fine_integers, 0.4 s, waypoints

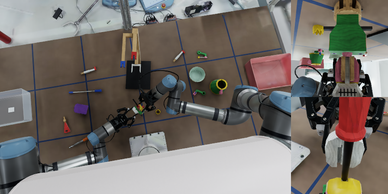R 309 3 131, -31 65 -70, 90 44 0, 46. L 283 51 190, 42 -87 -26, 90 44 -2, 45. Camera 155 -8 1347, 18 -3 -98, -18 -98 -1
30877,297,13121,-12740,-20442,-5446,4587,28348,5106,19034,9960,16302,-7888,4543

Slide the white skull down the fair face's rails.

30881,321,13143,-12752,-20447,-5428,654,28933,4299,19061,10026,16213,-7785,515
